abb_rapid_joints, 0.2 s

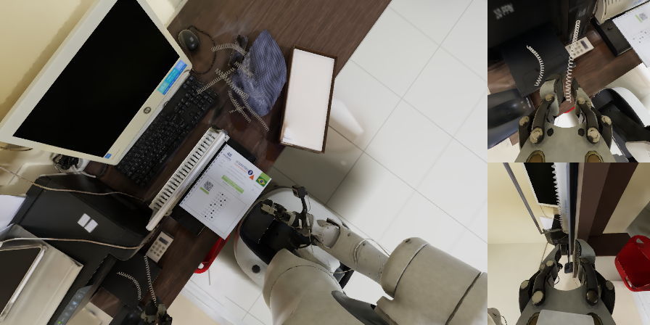R joints -135 -93 87 -95 -8 -49 7, 203 -142 23, 98 21 0, 0 0 -100, 26. L joints 134 -39 -109 -125 44 -14 -21, 321 294 107, 67 -43 -61, -51 -86 4, 9. Camera 373 -218 780, -3 -1 -100, -81 -59 3
T_ROB_R: MoveAbsJ [-135.4,-92.9,86.7,-94.8,-7.6,-49.5,7.3], vmax, fine, tool0;
T_ROB_R: g_MoveTo 25.6;
T_ROB_L: MoveAbsJ [133.6,-38.6,-108.5,-125.4,43.8,-14.4,-20.8], vmax, fine, tool0;
T_ROB_L: g_MoveTo 8.6;

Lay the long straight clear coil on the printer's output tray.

T_ROB_R: MoveAbsJ [-135.4,-92.9,86.7,-94.8,-7.6,-49.5,7.2], vmax, fine, tool0;
T_ROB_L: MoveAbsJ [124.8,-35.7,-102.1,-116.9,44.8,-14.9,-18.6], vmax, fine, tool0;
T_ROB_L: g_MoveTo 0.0;
